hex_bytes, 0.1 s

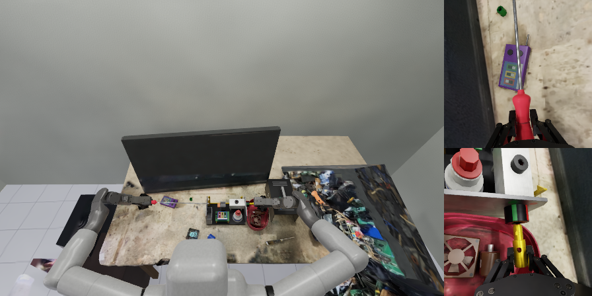R 215 1073 579, -57 74 37, 1 -44 90, 18. L -411 1057 576, 48 80 35, -2 41 -91, 21. Camera 1149, 1 72 70, 100 -1 0

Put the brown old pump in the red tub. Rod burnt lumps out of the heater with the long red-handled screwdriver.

8118207B880C7FE804FFF800800800800800800FFF
